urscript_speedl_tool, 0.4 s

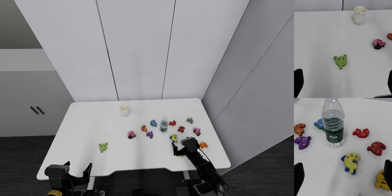R 213 729 333, -26 49 83, 95 0 31, 100. L -304 633 175, 7 49 87, 100 -3 -7, 100. Camera 880, 1 72 69, 100 -1 0

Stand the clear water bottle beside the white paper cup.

speedl(in_tool([0.011, -0.019, 0.102, 0.07, 0.07, -0.02]), a=5) # right
rq_move(0) # right
speedl(in_tool([0.000, 0.000, 0.000, 0.00, 0.00, 0.00]), a=5) # left
rq_move(0) # left
